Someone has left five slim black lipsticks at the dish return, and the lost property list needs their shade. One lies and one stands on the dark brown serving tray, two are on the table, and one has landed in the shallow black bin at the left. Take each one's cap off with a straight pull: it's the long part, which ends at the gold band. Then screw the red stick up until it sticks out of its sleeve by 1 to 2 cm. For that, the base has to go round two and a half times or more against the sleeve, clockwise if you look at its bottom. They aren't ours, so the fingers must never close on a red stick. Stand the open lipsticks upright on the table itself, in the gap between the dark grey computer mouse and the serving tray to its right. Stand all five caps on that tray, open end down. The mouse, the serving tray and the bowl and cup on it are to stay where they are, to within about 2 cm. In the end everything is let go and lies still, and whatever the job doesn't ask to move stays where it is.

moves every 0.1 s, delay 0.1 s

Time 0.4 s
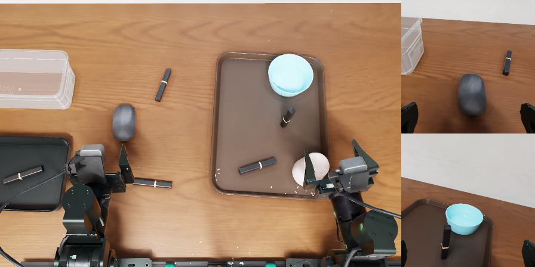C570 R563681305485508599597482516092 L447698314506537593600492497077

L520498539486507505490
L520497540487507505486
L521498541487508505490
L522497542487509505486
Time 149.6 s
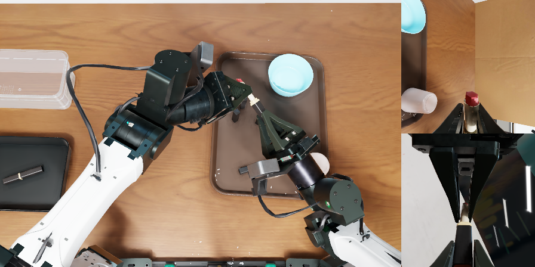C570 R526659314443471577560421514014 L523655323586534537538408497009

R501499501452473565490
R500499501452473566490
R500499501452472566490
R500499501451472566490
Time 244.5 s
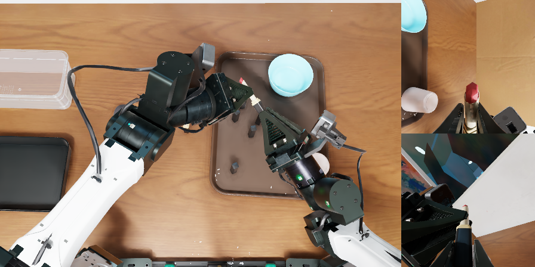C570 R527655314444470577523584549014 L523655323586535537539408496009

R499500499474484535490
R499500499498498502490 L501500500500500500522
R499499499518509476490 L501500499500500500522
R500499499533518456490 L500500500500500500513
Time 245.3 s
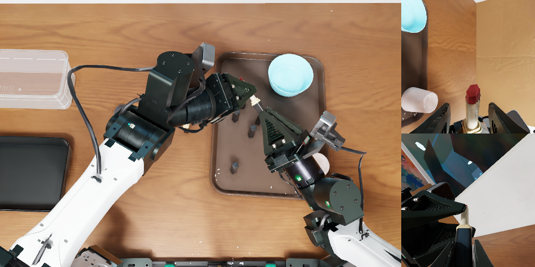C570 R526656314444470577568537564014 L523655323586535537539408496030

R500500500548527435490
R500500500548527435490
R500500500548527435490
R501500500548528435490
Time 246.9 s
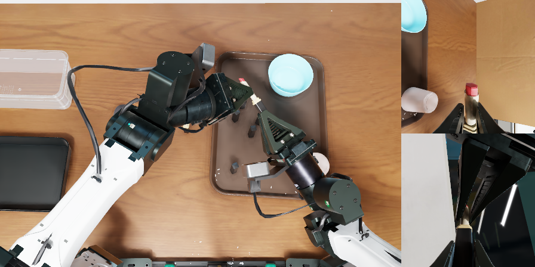C570 R527659315444470578534407489014 L523655323586535537539408496009

R501498500454473564490
R501498500453472565490
R500499500452472565490
R500499500452472565490
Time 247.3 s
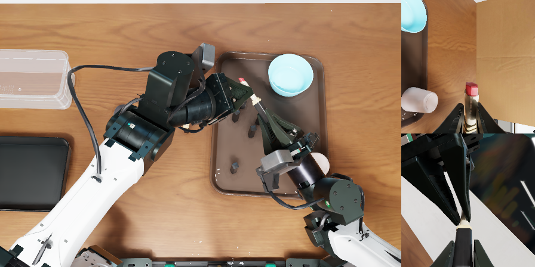C570 R527658315444470578575442532014 L523655323586535537539408496009

R500499500452472565490
R500499500452471566490
R500499499452471566490
R499500499452471566490
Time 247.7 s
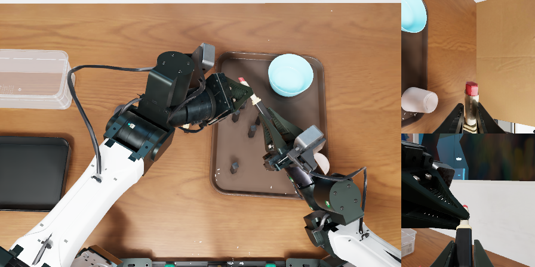C570 R527657314444471578574525562014 L523655323586535537539408496009

R499500499452471565490
R499500499452471565490
R498499499453471565490
R498499498464477551490
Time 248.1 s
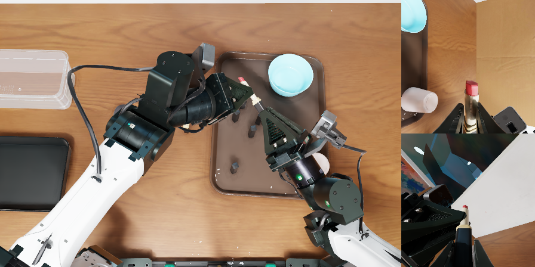C570 R528656314444471578531579552014 L523655323586535537539408496009

R498499498474483536490
R498499498499497502490 L500500500500500500522
R498499498519509475490 L500500500500500500522
R498499498534518454490 L500500500500500500513
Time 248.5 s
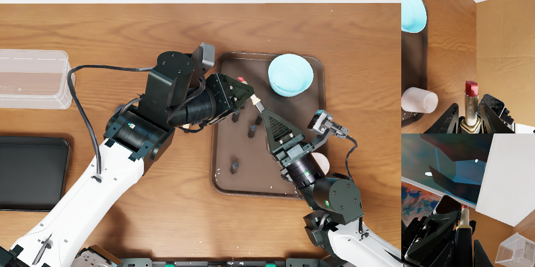C570 R528655314444470577513589544014 L523655323586535537539408496030

R499501499541523443490
R499501499545525437490
R499501499546526435490
R499501499548527434490
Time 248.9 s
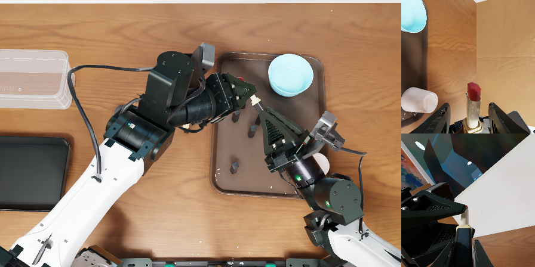C570 R526656314443470577564544563014 L523655323586535537539408496030

R500500500549528434490
R500499500549528433490
R500500500548528433490
R500501500548528433490
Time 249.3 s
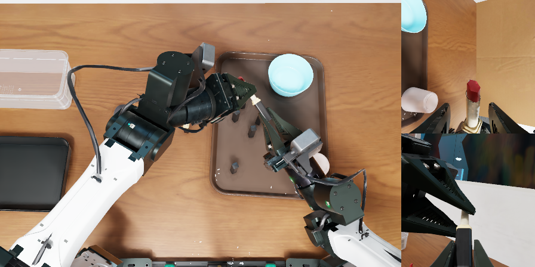C570 R526658314444471578582467547014 L523655323586535537539408496030

R501497499549528434490
R501498499549528434490
R501497499549527434490
R500498499549528434490
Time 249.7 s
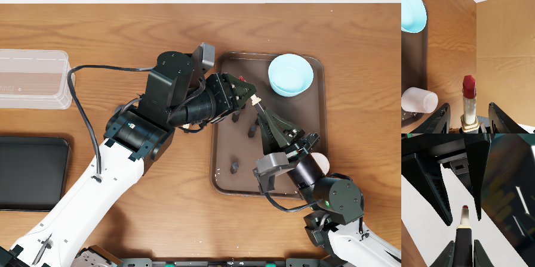C570 R527659315444471578546411499014 L523655323586535537539408496030

R500498499549527434490
R501498500536520453490
R501498500522512471490
R501499500511506485490
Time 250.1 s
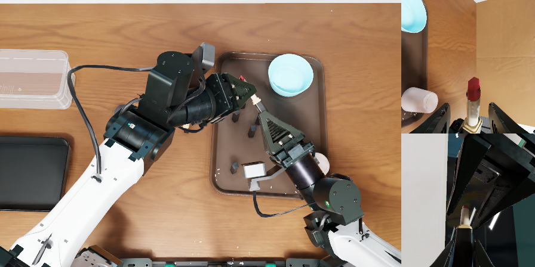C570 R528658316444469577494409459014 L523655323586535537539408496030

R500500500505503492490
R501500501503502496490
hold
hold
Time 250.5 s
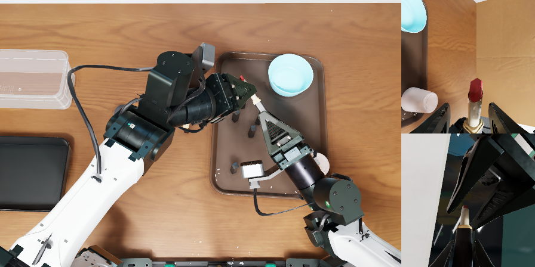C570 R528659316444470577486411455014 L523655323586535537539408496030

hold
hold
R500500500498499502490 L500500500500500500476
R500500500497498504490 L500500500500500500476
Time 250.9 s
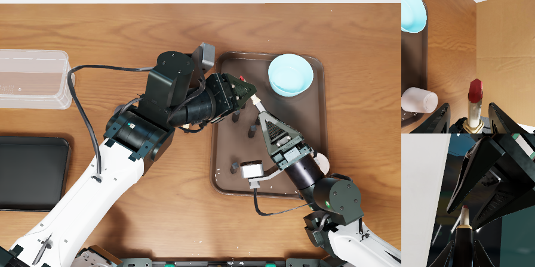C570 R528659316444470577486412455014 L523655323586535537539408496016

R500499500484491521490 L500500500500500500490
R500499500472484539490
R500498500462478552490
R500499500457475559490
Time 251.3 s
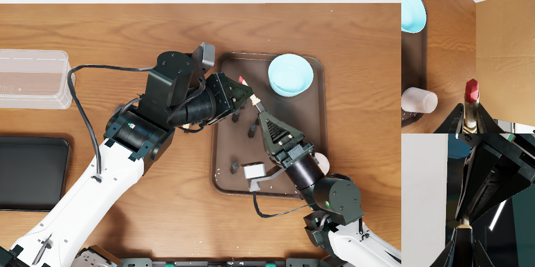C570 R527659315444470577514405473014 L523655323586535537539408496009

R500499500454474562490
R500499500453473564490
R500499500452473565490
R500500500452472565490
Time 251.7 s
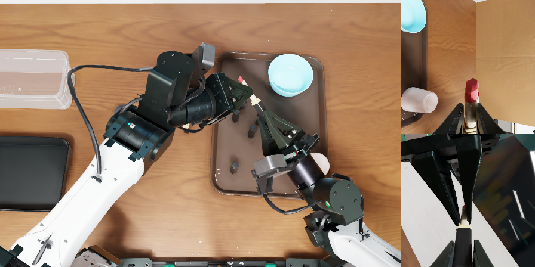C570 R526658314444470577567429521014 L523655323586535537539408496009

R500500500452472565490
R500500500452472565490
R499500500452472565490
R499500500452471565490
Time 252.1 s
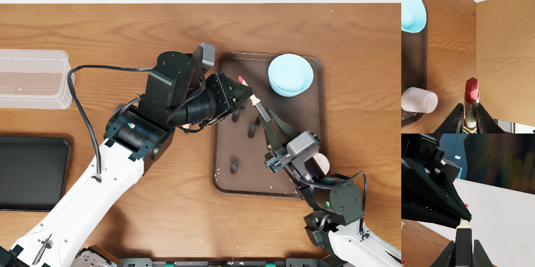C570 R526657314444470577581497558014 L523655323586535537539408496009

R499500500452471565490
R499501500452471565490
R498500499452471565490
R498501499452471565490
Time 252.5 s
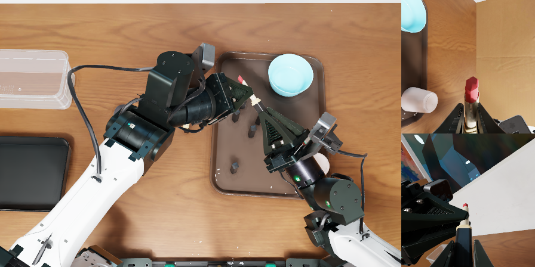C570 R527656314444470577545567559014 L523655323586535537539408496009

R498500499463478550505
R499500499474484535500
R499499499486490520532 L500500501
R499499499492494512532 L499499502
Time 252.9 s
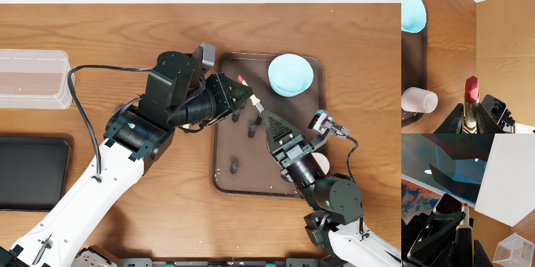C570 R528655314443470577503593538028 L523655323586535537539408496009

R498500499496496506517 L495497507
R499501500497498503500 L491495512
R499501500510506485500 L485494518502501502500
R499501500523513468500 L481489520506502502500
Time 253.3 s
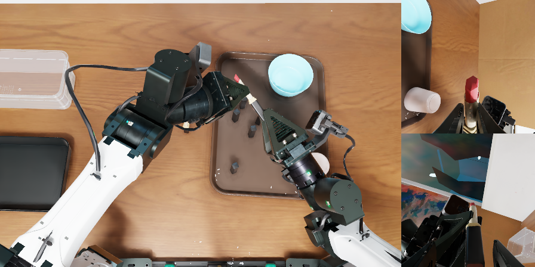C570 R528655314443470576500593537045 L520657326584538538541409500009

R499501500533519454500 L478493514513503505500
R499501500539523447500 L475500507518503509500
R500501500542524443500 L473509499521504513500
R500501501543525441500 L469517494523503516500
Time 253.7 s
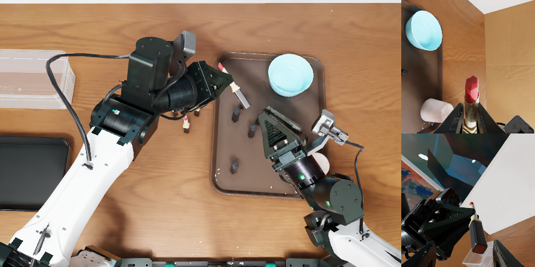C570 R527656314443470576546566560045 L512659330582539542547413489009

R500501500544526440500 L466519494524502517500
R499500500544526440500 L465518496526501518500
R508500499529521455500 L465518497527501518500
R516499499515517472500 L466519497527501519500
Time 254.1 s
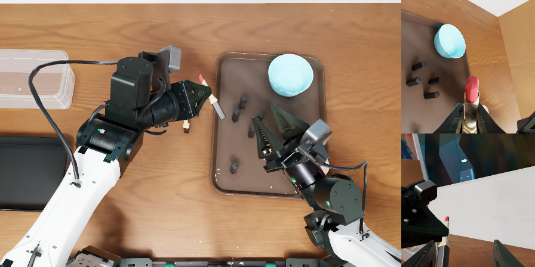C570 R526658314443473577579505561045 L502667328575542550561426471009

R524492495505514486500 L465520497526500519500
R530492496500514493500 L465521497525500519500
R534490496497514497507 L466522498524500519500
R536489498496515498507 L467522498524500519500
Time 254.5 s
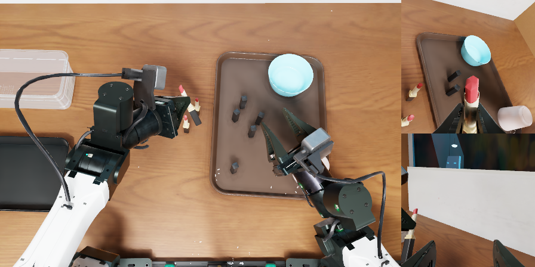C570 R533659311448482584585494552048 L490675328568541561572446456009

R536486498496515499506 L470526501523500519500
R536480497497515500500 L473529503522500519500
R536481497496515500500 L477534507519500518500
R536482497496515501500 L480539510517500517500
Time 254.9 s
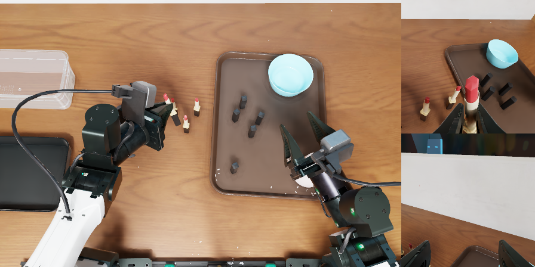C570 R544658310461494592592496539053 L481684331561533572580474445009

R536482496496514501505 L482545511514500516500
R536483495496514501505 L484549509511500516500
R534485495495513501500 L487549505508500513500
R531484494495512501500 L490549502505500510500
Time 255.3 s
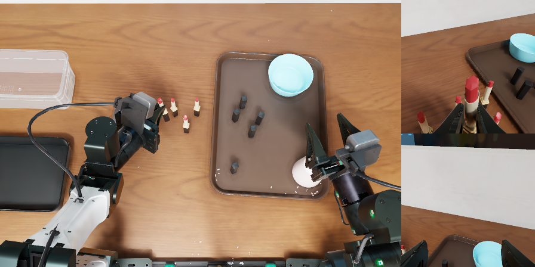C570 R555656309475501597597497525058 L477695335557529577582492443009

R529485494495510500500 L493548499501499506500
R526485493495509500500 L495543497498499504500
R518487494497506500500 L496533497498499503500
R514488495498504500500 L497524497
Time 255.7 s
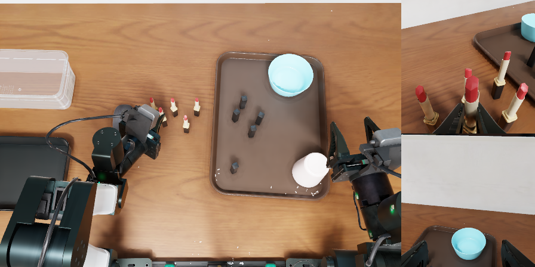C570 R565653308488510599599499512058 L476709335556530577582496443009

R514490496497504500500 L497519498
R514491496497504500500 L497518497
R509492497498503499500 L497514497
R507494498498502499500 L497510497
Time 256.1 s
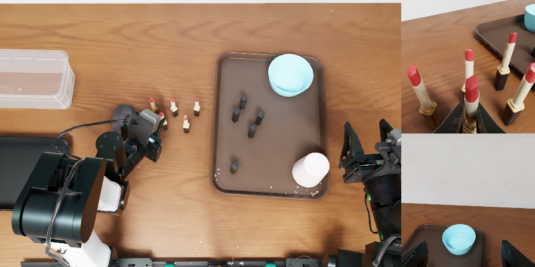C570 R569652307493513599600500507058 L476713335555531577582496443009

R507495498498502498500 L497507498
R509495499498502498500 L498506498
R508495498498502498500 L497507498
R508495498497502499500 L497506498
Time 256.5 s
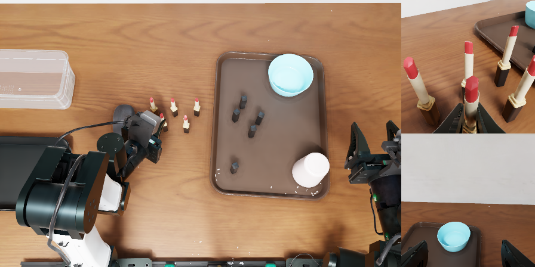C570 R572652306497515599600500503058 L476715335555531577582496443009

R505495499 L498506498
R502494500 L498504498
R500496500 L498504498
R500496499 L498503498
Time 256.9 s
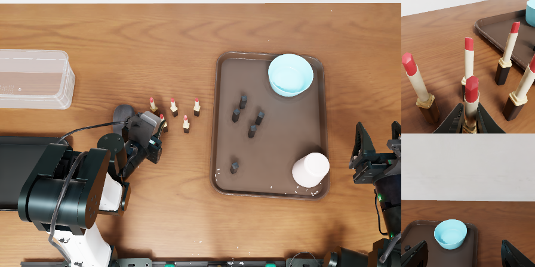C570 R573651306498517599600500502058 L476715335555531577582496443009

R500496499 L498503498
R501496499 L498502499
R501496500 L498501499
hold
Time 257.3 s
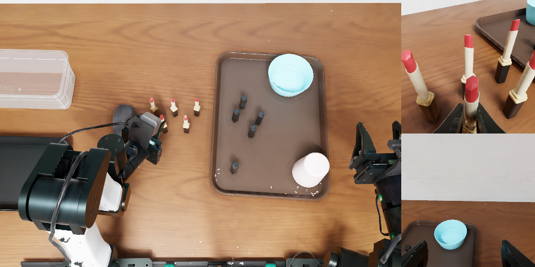C570 R573650306498517599600500502058 L475716335555531577582497443009

hold
hold
hold
L500500500
L500499500
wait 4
L500499500499500500528
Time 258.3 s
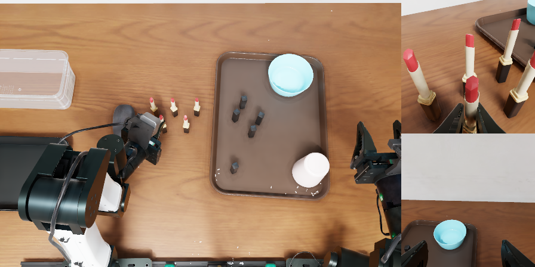C570 R573650306498517598600499503058 L475716335555531578582497443009

L500498500499500500528
L500495501501500499516
L501493502503500499500
L501496502
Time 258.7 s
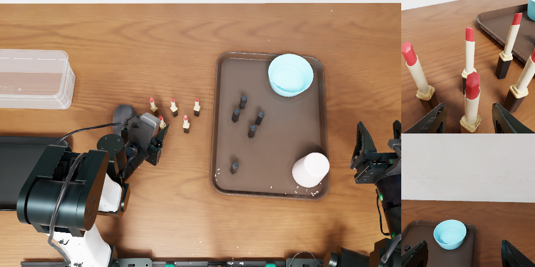C570 R573650306498517598600499503058 L475716334554533577582497443036

L501498501
L497497495
L493493490
L488483480500501500505
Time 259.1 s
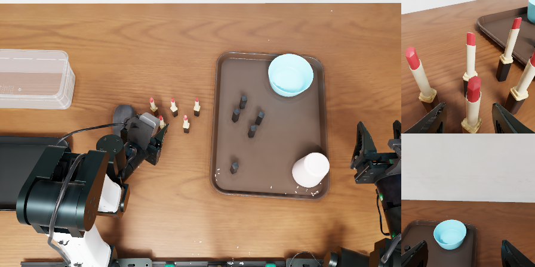C570 R573650306498517598600499503058 L473715333553532578583497445036

L486475473500502500505
L485458469502503499514
L486447469504504499512
L488438470506505499513
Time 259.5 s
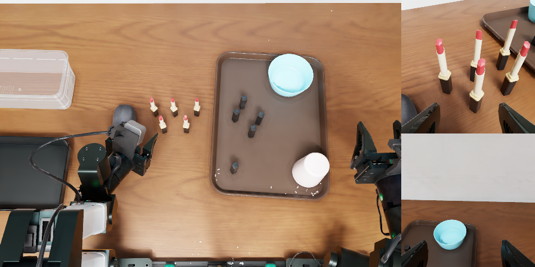C570 R573650306498517598600499503058 L466706323550537578585493448052

L489435471507506500508
L493439480508507500505
L496440488511507501500
L502461494508508501500
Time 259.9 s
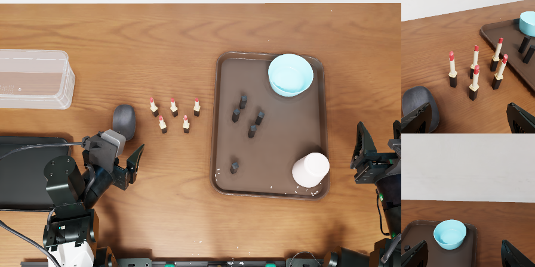C570 R573650306498517598600499503058 L460690314550535579585494448060

L505477498505507500500
L506485500504506500500
L505489501502504500500
L504490501502503500500
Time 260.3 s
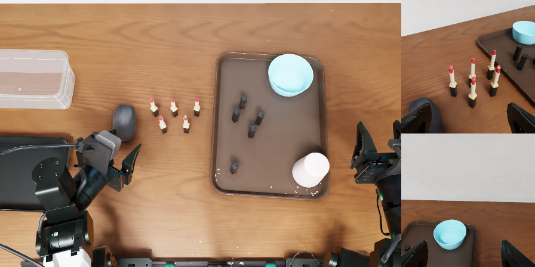C570 R573650306498517598600499503058 L460687313553532579584496445060

L503490502502503500500
L503491502502503500500
L502495501
L501498500
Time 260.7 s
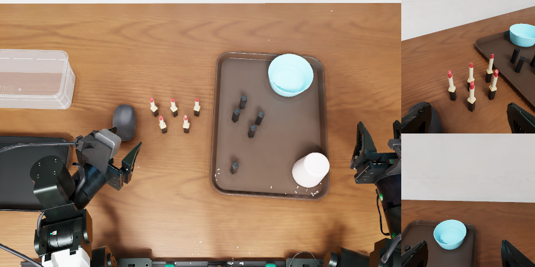C570 R573650306498517598600499503058 L461684313555531578582497443060

hold
hold
hold
hold
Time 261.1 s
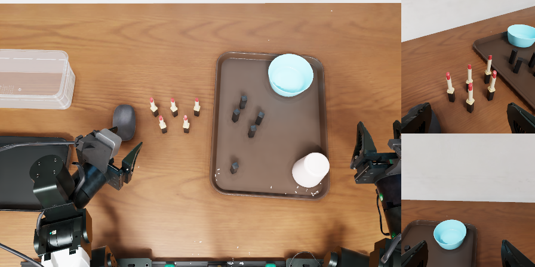C570 R573650306498517598600499503058 L461684313555531578582498443060

hold
hold
hold
hold
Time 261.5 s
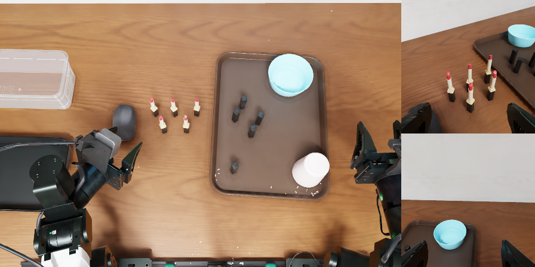C570 R573650306498517598600499503058 L461684313555531578582497443060

hold
hold
hold
hold
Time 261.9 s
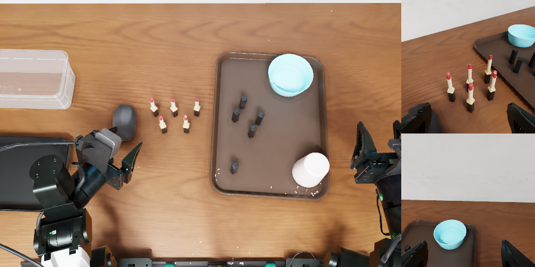C570 R573650306498517598600499503058 L461684313555531578582497443060

hold
hold
hold
hold
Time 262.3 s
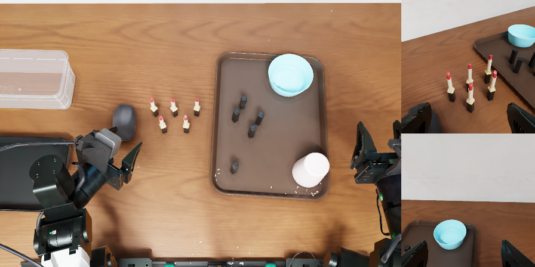C570 R573650306498517598600499503058 L461684313555531578582497443060

done
